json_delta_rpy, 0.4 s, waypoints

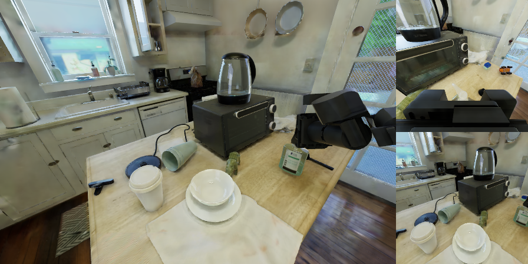R 424 -37 126, 68 -64 -37, -68 -73 0, 24. Camera 308 472 398, 71 -54 -46, -63 -77 -7

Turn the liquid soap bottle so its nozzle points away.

{"arm": {"position": {"x": -1.1, "y": -0.9, "z": -1.8}, "rotation": {"roll": -0.4, "pitch": 0.4, "yaw": 0.0}, "grip": 0.75}}
